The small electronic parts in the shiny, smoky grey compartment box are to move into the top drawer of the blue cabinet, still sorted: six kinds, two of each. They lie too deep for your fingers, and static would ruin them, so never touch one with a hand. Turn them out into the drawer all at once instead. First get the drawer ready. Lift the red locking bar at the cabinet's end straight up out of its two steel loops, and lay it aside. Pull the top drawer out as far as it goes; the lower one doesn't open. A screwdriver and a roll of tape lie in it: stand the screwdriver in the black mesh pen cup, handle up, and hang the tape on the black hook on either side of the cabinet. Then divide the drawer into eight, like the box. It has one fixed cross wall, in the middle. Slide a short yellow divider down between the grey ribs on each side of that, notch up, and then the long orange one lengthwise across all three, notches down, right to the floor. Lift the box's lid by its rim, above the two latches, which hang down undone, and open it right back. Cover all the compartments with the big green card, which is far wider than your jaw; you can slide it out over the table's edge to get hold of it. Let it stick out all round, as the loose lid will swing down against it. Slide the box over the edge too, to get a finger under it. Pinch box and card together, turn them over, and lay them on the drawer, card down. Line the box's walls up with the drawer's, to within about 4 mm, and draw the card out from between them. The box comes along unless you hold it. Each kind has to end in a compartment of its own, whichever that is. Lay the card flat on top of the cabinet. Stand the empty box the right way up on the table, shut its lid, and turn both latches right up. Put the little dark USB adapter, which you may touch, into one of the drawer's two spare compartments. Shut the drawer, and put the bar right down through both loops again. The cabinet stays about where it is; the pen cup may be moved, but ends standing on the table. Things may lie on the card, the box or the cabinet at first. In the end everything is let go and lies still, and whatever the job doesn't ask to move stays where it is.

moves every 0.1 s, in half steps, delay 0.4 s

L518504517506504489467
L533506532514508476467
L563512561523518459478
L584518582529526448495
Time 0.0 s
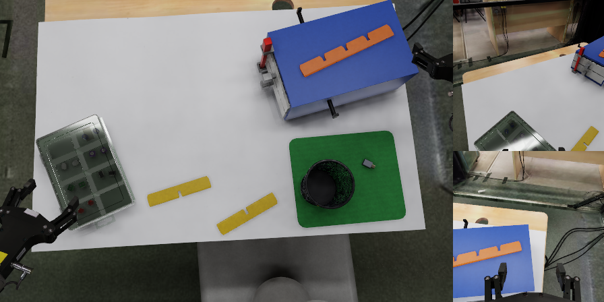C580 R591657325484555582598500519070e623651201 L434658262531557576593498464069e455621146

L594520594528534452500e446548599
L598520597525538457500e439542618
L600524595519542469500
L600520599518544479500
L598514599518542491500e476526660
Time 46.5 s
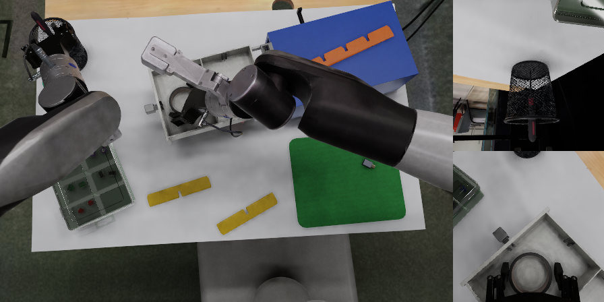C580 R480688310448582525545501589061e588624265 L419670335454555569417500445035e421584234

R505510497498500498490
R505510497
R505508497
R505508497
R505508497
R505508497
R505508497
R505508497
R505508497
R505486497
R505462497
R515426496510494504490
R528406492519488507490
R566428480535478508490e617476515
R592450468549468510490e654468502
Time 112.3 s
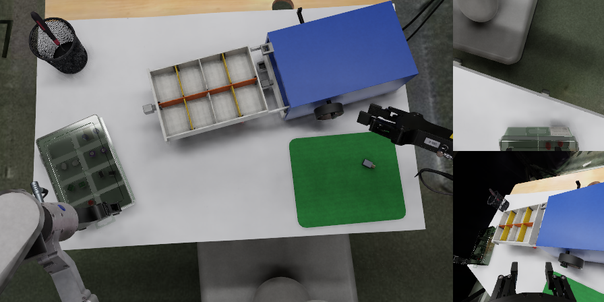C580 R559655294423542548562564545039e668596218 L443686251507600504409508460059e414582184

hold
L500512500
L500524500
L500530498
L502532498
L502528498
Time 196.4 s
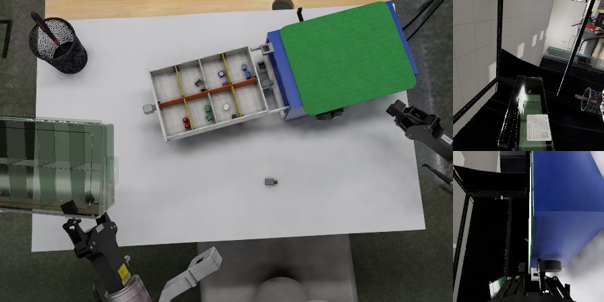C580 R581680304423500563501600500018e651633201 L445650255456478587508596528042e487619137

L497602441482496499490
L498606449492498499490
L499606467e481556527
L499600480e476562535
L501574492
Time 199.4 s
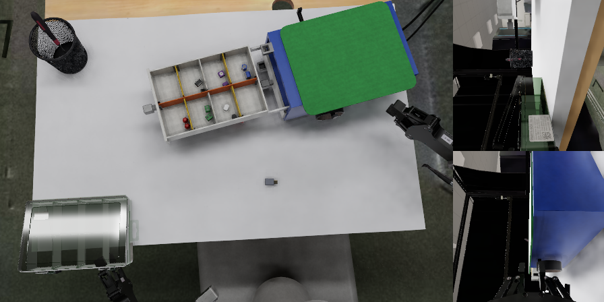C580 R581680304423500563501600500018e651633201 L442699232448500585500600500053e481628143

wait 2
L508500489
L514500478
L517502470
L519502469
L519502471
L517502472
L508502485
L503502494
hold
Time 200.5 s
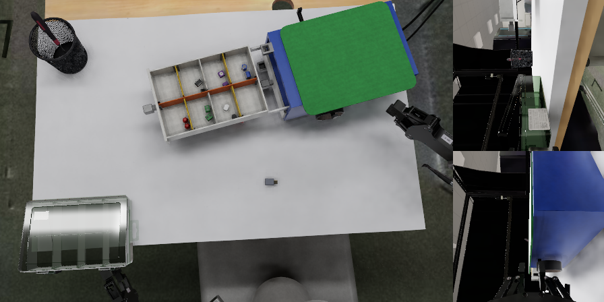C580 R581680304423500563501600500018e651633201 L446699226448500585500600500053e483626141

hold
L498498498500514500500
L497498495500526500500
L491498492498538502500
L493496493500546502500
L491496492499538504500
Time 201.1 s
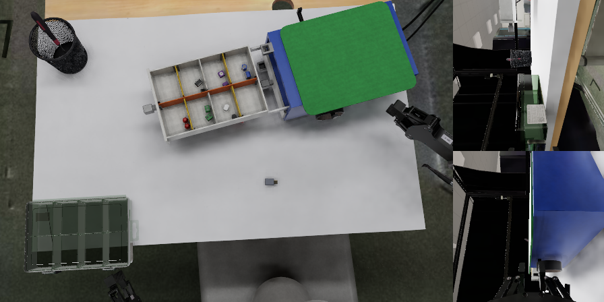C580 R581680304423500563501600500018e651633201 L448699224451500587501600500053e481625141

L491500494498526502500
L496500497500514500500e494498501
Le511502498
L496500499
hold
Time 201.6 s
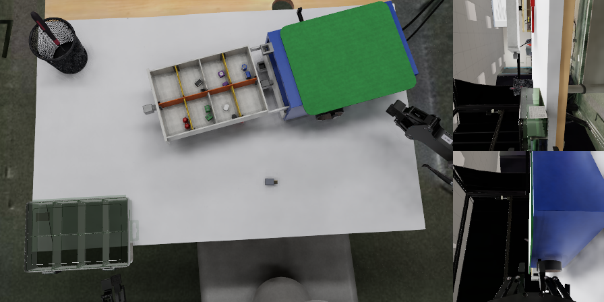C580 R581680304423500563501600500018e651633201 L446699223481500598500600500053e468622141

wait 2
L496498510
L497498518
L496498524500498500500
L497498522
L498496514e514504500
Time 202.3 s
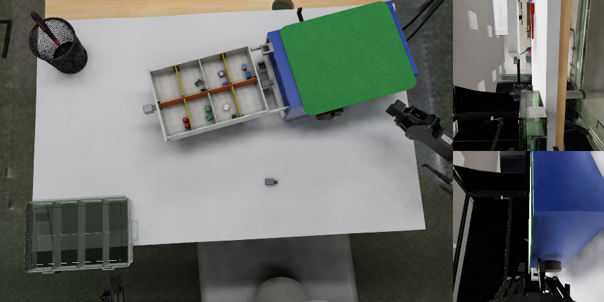C580 R581680304423500563501600500018e651633201 L446699223483500599500600500053e468623141

L497498506e514504498
L496490499
L500484500
L502488490
L499492484
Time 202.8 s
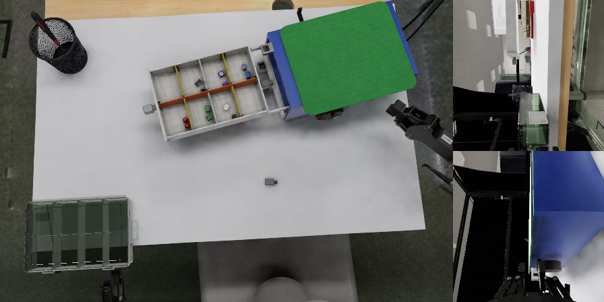C580 R581680304423500563501600500018e651633201 L446699227483501598500600499053e469623141

L499498482
L499502480e519502497
L500512486e522512503
L497518493
L498512502
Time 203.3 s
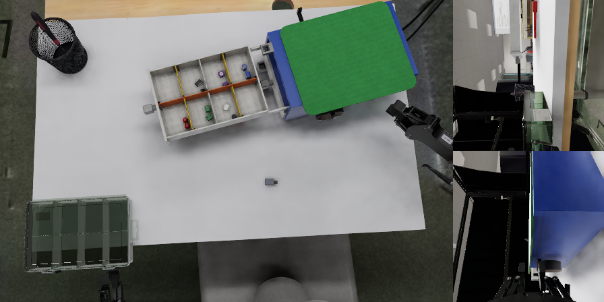C580 R581680304423500563501600500018e651633201 L446696225483500599500600500053e470622140

hold
hold
hold
hold
L501498508
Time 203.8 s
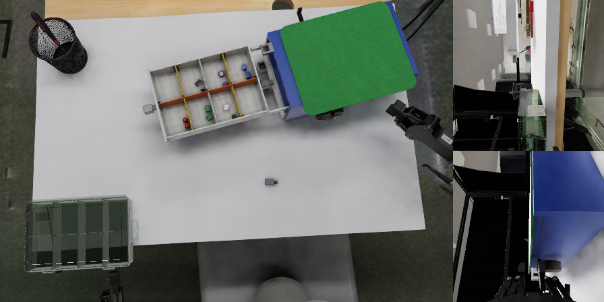C580 R581680304423500563501600500018e651633201 L446699223482501598500600499053e472624141

L499496516
L499496520
L497496520
L496496514
L497496506e508502499
L496488497e511492492
L497476495
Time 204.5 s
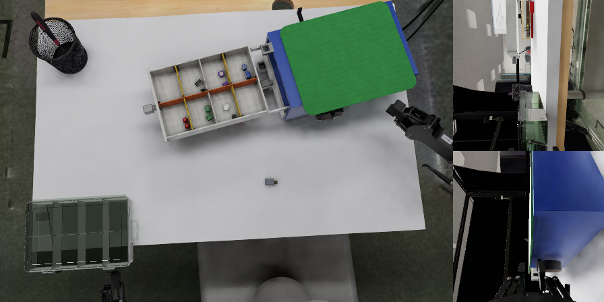C580 R581680304423500563501600500018e651633201 L446699225483501599500600499053e472624141

L498472488
L499472484
L498472488
L497470495
L498470500
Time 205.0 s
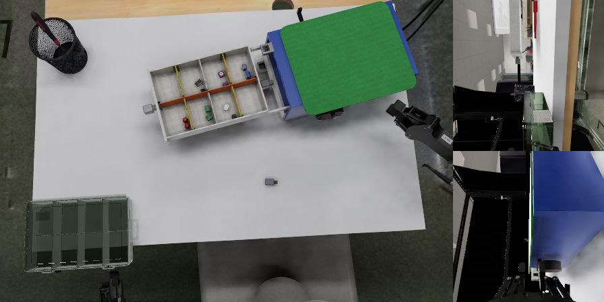C580 R581680304423500563501600500018e651633201 L446696226483500599500600500053e474622139

L497472504
L498484502
L498494500
hold
hold
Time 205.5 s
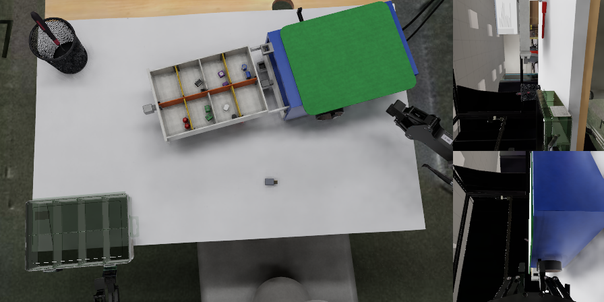C580 R581680304423500563501600500018e651633201 L446689225483500599500600500053e474616136

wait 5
L488508486
L478516472502498500500
L434530481
L397542500
L391538509
L403534509
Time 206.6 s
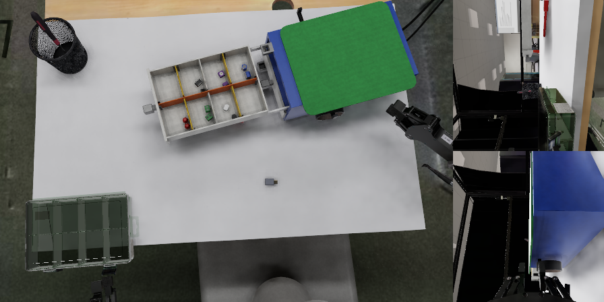C580 R581680304423500563501600500019e651633201 L444689222482500598500600500053e472617137

L430524507e476538539
L450516508e487528528
L475508502
L491502503
hold
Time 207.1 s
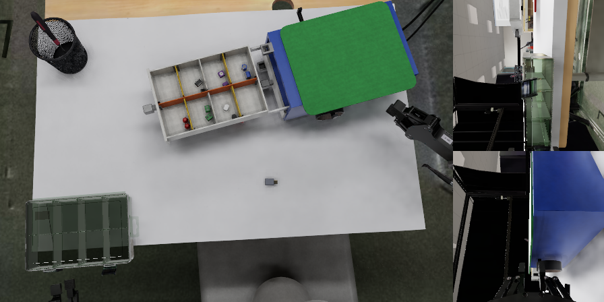C580 R581680304423500563501600500019e651633201 L421698222482500598500600500053e463625145

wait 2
L500498512
L499498520
L497496522500500500500
L497496520
L498496512
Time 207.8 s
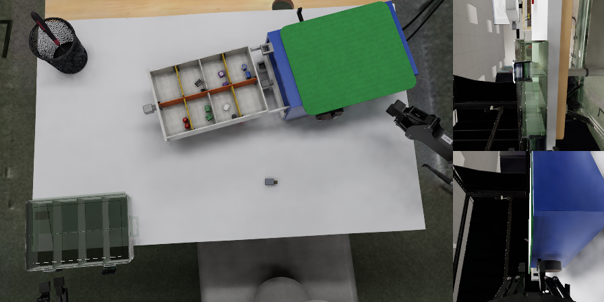C580 R581680304423500563501600500019e651633201 L418699222482500598500600500053e462628148

L499498504e509502497
L500492500e511496492
L500486500
L502488490
L501492482
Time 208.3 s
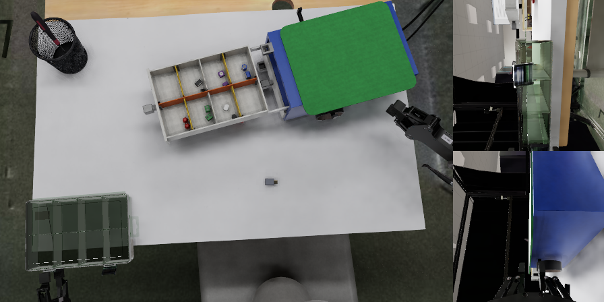C580 R581680304423500563501600500019e651633201 L418698226482500598500600500053e462628148

L501498480
L501504480
L502514486
L503522496e512518512
L502514502e511514508
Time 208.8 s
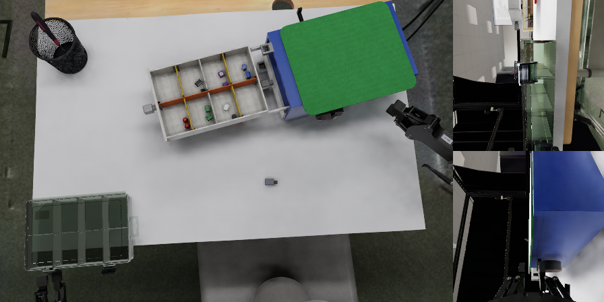C580 R581680304423500563501600500019e651633201 L418696224482500598500600500053e463627147

hold
hold
hold
hold
L499498508
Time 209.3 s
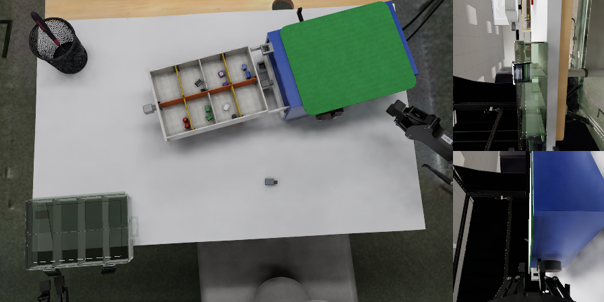C580 R581680304423500563501600500019e651633201 L418699222482500598500600500053e464629148

L497498516
L499496520
L499496520
L500498512
L499498504
L500488498
L501478496
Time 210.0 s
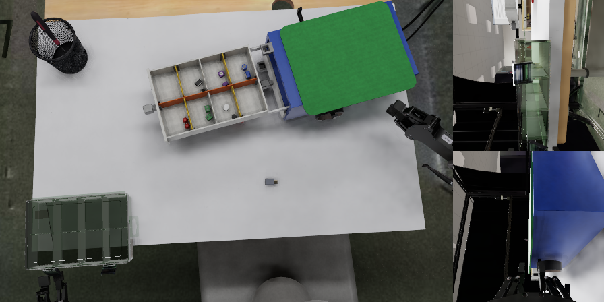C580 R581680304423500563501600500019e651633201 L417699225482500598500600500053e464629148

L502474488
L503474484
L502472488e520482479
L501472494e522482479
L500472500
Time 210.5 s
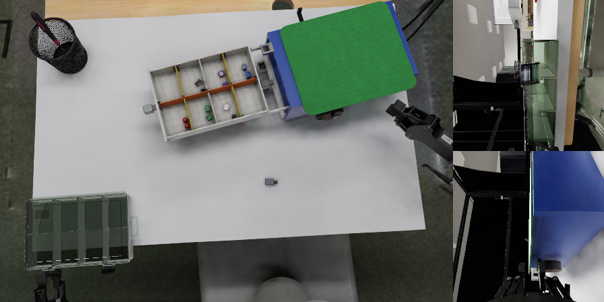C580 R581680304423500563501600500019e651633201 L417695225482500598500600500053e465627146

L500474502
L502484502
L502494500
hold
hold
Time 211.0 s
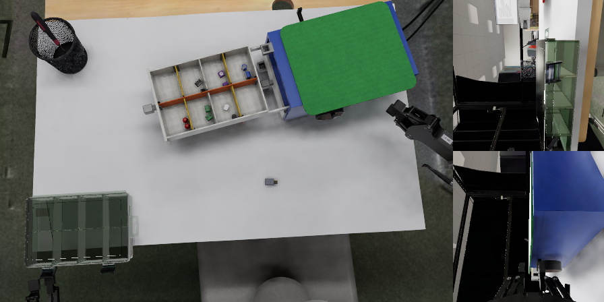C580 R581680304423500563501600500019e651633201 L417688224482500598500600500053e468623142

hold
L499498508498502502500
L495494519498504502500
L494492525
L498496526
L500498524
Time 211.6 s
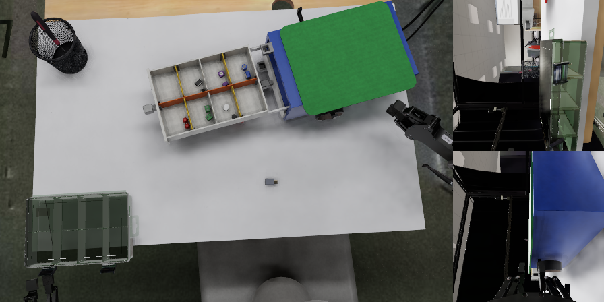C580 R581680304423500563501600500019e651633201 L418687225482501598500600499053e468622141

L498498524
L500498514
L501496506
L500498502
hold
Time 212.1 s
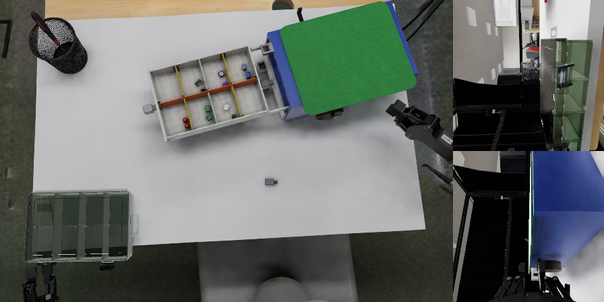C580 R581680304423500563501600500019e651633201 L417687230483501599499600499053e467622141

hold
L501500480500506500500
L503500456500512500500
L547504459498510500500
L591504476498506500500
L613502488
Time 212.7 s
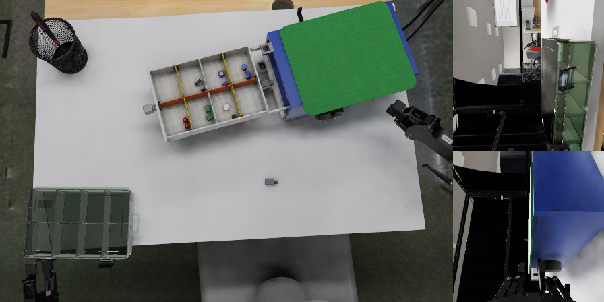C580 R581680304423500563501600500019e651633201 L417685230485500599499600500053e468622141

L610500495
L586502508
L562500516
L532498527
L513500532
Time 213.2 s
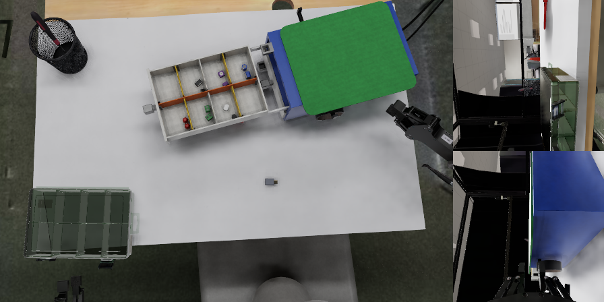C580 R581680304423500563501600500019e651633201 L437686224490500600498600499053e473618137

L503498533e483504503
L503498531e479502503
L506500527
L504500527
L501498516
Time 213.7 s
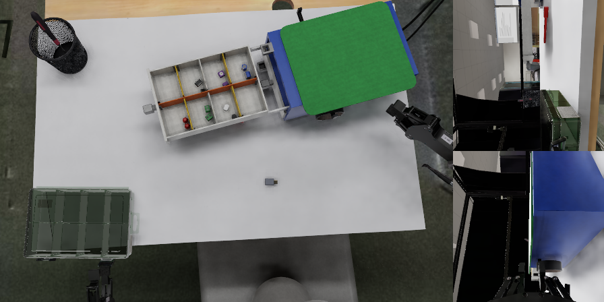C580 R581680304423500563501600500019e651633201 L444686230489501599499600499053e479618136

L503498507
hold
hold
L503486484
L505470466
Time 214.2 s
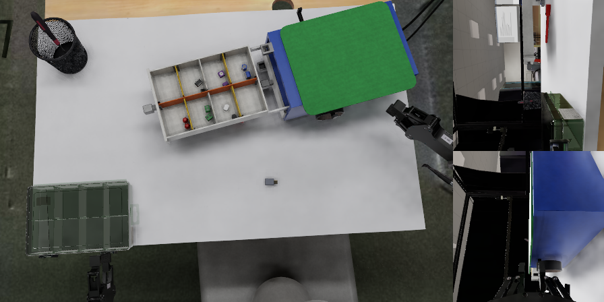C580 R581680304423500563501600500019e651633201 L445686235490501599499600499053e477618136

L538450488486516488477
L571438522472530475477
L595444542464540472485
L606464549460542469500e443426489
L602474549460540471500
L596482546462536474500
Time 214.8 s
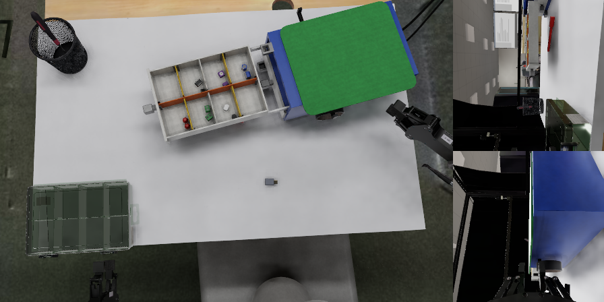C580 R581680304423500563501600500019e651633201 L450679233497508600506599492039e475610133

L592486545463534478500e444506519
L590488545463532478500e438528531
L591488553461530480500
L597494554456532481500
L597494550456532481500
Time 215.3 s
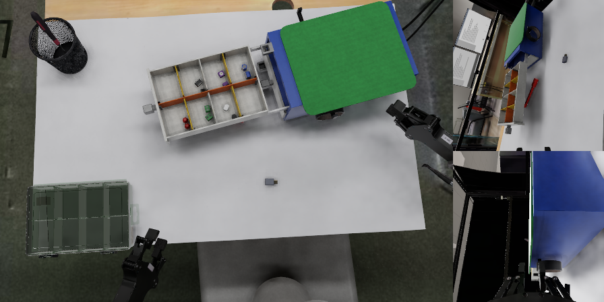C580 R581680304423500563501600500019e651633201 L475674245536540584523584450030e460596133

L591498549458530483500
L580502547463526488500
L568504545467522493500
L564508545469520493500
L563510547469520493500
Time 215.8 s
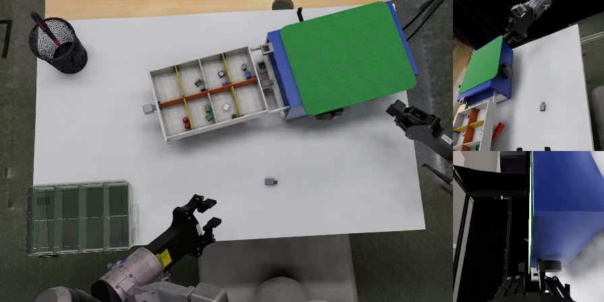C580 R581680304423500563501600500019e651633201 L499674256564559549520549415030e439609151

L565520547466518495500
L567526549466516495500
L547526536481510495500
L526526524492506497500e505506556
L509520506e491492531
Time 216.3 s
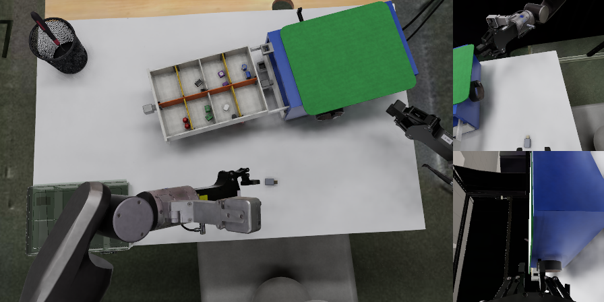C580 R581680304423500563501600500019e651633201 L518679265575566509503510401030e432628186

L497508504
hold
hold
hold
L500526502
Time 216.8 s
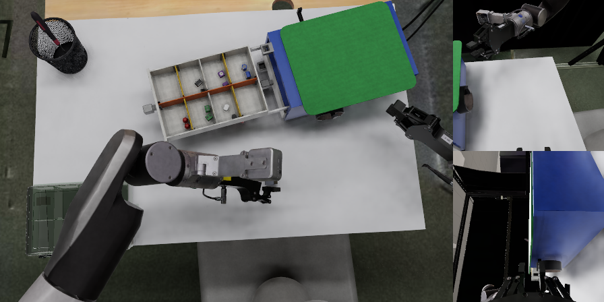C580 R581680304423500563501600500019e651633201 L525684270577564499498500400030e437636202

L500552502
L502568498
L505574497e511508510
L503558496e504502511
L500538498
L502516500
L502504500
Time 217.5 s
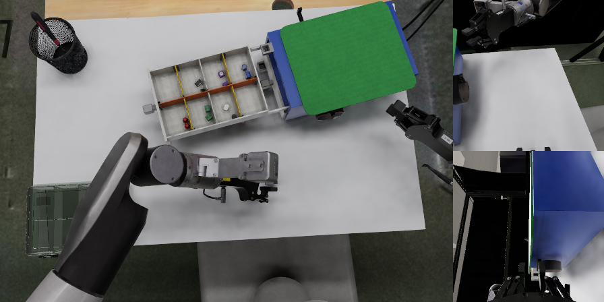C580 R581680304423500563501600500019e651633201 L525695270577564499498501400030e438637202

hold
hold
hold
L502504500
L502508500
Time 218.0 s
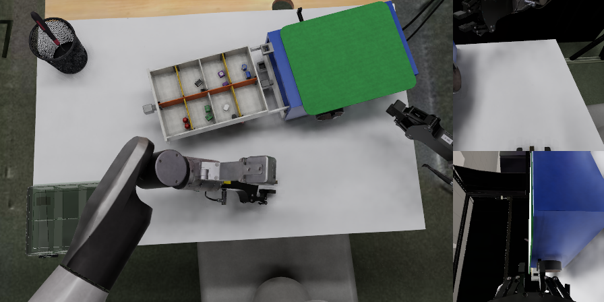C580 R581680304423500563501600500019e651633201 L525701270577564499498500400030e439638204

L500506500
L500506500
L500508500
L500506500e493494507
L500508500e492494509
L500500500
hold
